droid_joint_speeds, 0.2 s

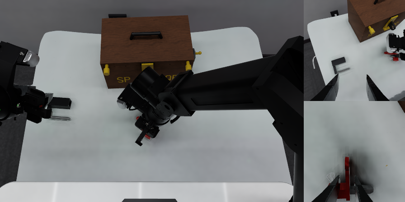R joints 48 117 62 -18 -6 -7, 254 0 16, 10 28 -95, 82 -56 -8, 23. L joints -7 52 40 -36 13 10, 258 221 212, 56 -33 -76, -43 -90 7, 42. Camera 5 2 691, 43 -2 -90, -5 -100 0

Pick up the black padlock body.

[-0.04, -0.37, -0.05, -0.27, 0.00, -0.02, 0.73, -0.07, 0.23, 0.13, -0.13, -0.12, -0.39, 0.73]
